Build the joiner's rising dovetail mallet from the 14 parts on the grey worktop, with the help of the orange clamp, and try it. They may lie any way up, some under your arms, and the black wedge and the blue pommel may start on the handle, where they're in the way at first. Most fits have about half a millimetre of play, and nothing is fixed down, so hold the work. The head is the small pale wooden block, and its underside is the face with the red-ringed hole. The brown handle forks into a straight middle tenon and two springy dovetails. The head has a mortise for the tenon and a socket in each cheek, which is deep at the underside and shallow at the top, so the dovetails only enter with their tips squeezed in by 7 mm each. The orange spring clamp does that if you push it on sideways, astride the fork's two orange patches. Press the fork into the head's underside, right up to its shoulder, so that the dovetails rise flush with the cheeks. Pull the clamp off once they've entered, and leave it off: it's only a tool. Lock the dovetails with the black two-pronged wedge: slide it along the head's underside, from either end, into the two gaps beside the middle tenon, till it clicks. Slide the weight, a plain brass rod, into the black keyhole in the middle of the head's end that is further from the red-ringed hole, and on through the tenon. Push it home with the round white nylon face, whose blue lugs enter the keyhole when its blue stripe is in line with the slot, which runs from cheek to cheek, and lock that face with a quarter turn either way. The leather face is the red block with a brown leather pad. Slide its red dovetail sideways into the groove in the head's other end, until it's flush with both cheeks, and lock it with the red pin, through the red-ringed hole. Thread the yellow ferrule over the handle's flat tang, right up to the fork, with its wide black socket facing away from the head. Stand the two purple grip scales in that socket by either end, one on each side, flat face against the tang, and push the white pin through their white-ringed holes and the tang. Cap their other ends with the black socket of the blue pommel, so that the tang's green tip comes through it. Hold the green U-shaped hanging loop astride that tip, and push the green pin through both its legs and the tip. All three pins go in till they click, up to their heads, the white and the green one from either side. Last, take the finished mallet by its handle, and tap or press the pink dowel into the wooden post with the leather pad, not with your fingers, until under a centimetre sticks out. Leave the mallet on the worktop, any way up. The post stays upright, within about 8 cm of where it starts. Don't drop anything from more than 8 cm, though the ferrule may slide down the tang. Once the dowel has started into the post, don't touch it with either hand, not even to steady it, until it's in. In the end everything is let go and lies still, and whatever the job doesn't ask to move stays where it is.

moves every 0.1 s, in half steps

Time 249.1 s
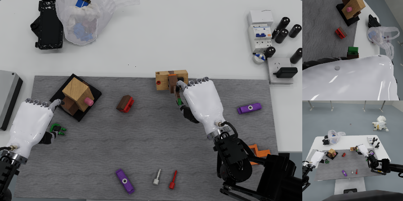C568 R519693333428557540487433573020e597654255 L437694316551576540521444580062e382643224

R561468526502506500490e533500467
R569484528500508500490
R571492530500508500490
R546496520
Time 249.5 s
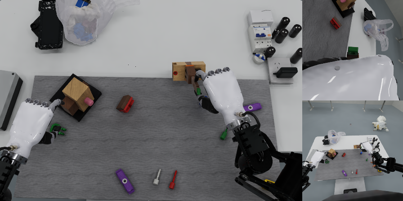C568 R531689338429556543490432573020e603653249 L437694316551576540521444580062e382643224

R546496520502506500490e512510477
R554496523e514512475
R548500520500506500490
R548500518500506500490
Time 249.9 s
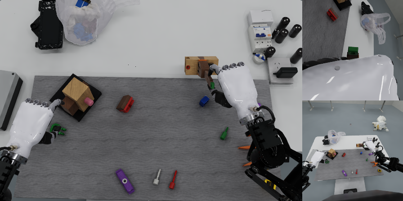C568 R539688341431556545492432573020e605654246 L437694316551576540521444580062e382643224

R556496523500506502490
R548496522500506500490
R546496520502506500490
R557498525502506502490e505508487
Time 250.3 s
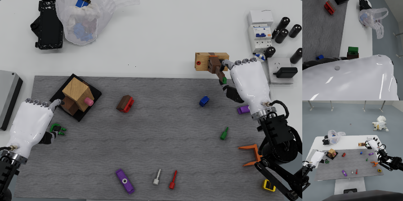C568 R549688345431555547494431572020e606652245 L437694316551576540521444580062e382643224

R548498520502506500490e503510488
R546508518500506500490
R554510523500506500490
R546506520500506502490
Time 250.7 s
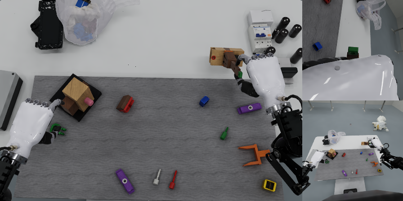C568 R559689349434556550497431572020e607654243 L437694316551576540521444580062e382643224

R544504520500504502490
R557506525502506502490
R544502520502506500490e494514497
R534502517502504500490e492516499
